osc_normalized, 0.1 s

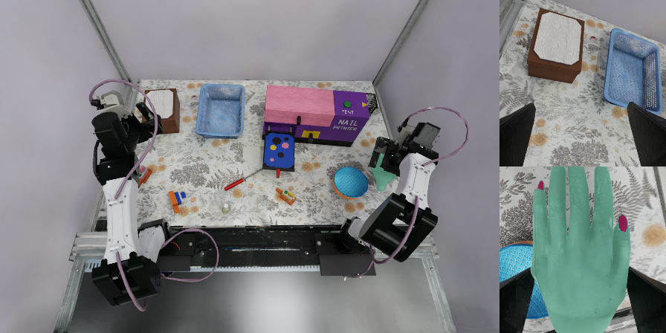R 234 -446 132, 49 -17 -85, -35 -94 -1, 87. L 315 345 277, 96 7 -28, 16 -94 32, 92. Camera -193 41 940, 47 -2 -88, -1 -100 2

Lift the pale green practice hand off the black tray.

[0.050, -0.038, -0.094, 0.000, 0.002, -0.009, 0.00, 0.000, 0.000, 0.000, 0.000, 0.000, 0.000, -1.00]
